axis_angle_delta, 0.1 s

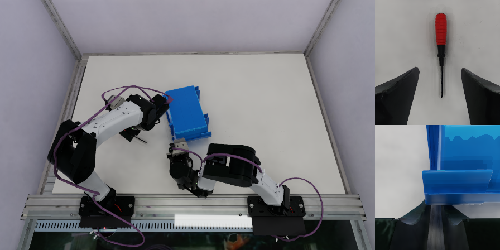R 237 62 27, 97 25 -9, 25 -97 0, 12. L 281 241 103, 37 67 -64, 87 -49 0, 54. Camera -177 -11 942, 48 2 -88, 1 -100 -2

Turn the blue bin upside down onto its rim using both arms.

right position: -1.3 -0.6 -0.1; rotation: -1.00 -0.02 0.01 1.0; gripper: 3.6
left position: 1.7 2.5 -2.0; rotation: -0.89 0.45 0.09 7.1; gripper: 4.4
